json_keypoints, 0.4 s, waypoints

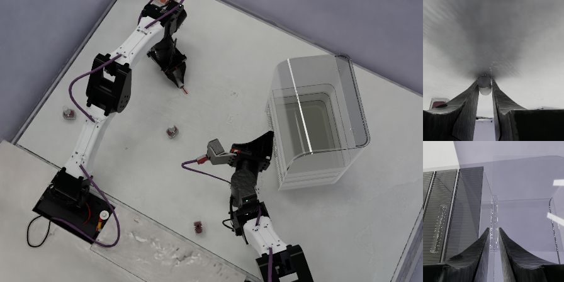R 358 -84 191, 95 30 -9, 12 -9 99, 10. L 453 246 12, -11 -18 -98, 89 -45 -2, 15. Camera -108 -178 1449, 29 16 -94, 48 -88 0
{"right": {"points": [244.4, -120.8, 201.1, 356.4, -82.9, 175.8, 360.0, -85.6, 205.5]}, "left": {"points": [466.3, 267.7, 128.9, 468.6, 237.8, 11.3, 437.1, 253.5, 12.0]}}

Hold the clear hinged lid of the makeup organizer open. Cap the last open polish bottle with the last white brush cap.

{"right": {"points": [226.1, -94.2, 292.9, 332.5, -49.3, 258.2, 340.6, -59.0, 278.8]}, "left": {"points": [466.1, 267.7, 128.8, 461.3, 241.2, 11.4, 443.4, 250.1, 11.9]}}
